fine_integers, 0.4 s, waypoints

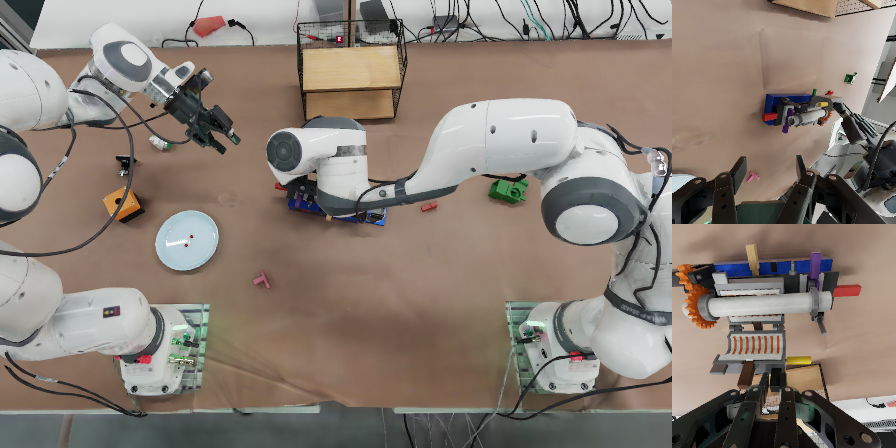R 445 79 202, 49 -13 -86, 26 97 0, 15. L 456 323 223, -38 -61 -69, 1 -75 66, 60. Camera -57 34 1055, 33 2 -94, -1 -100 -2
44508,7902,20151,3354,25880,-942,1498,45579,32338,22259,23804,-1638,-4815,5988

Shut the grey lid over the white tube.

39044,9048,19651,3137,24600,-1033,0,45578,32337,22260,23818,-1642,-4806,5957
